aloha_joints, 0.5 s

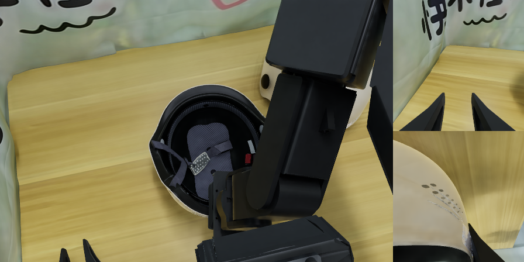R joints -97 -4 127 -144 57 58 -13, 165 -4 112, 3 21 -98, -98 22 2, 22. L joints -61 -2 -2 138 3 13 1, 150 244 119, 96 19 -22, 20 -98 0, 34. Camera 120 45 726, 30 -6 -95, -21 -98 0
[-1.073, -0.039, -0.029, 2.409, 0.050, 0.231, 0.026, 0.34, -1.697, -0.067, 2.213, -2.509, 0.987, 1.019, -0.233, 0.22]

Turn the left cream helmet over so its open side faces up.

[-1.073, -0.039, -0.029, 2.409, 0.050, 0.231, 0.026, 0.34, -1.696, -0.064, 2.206, -2.524, 0.982, 1.019, -0.231, 0.00]
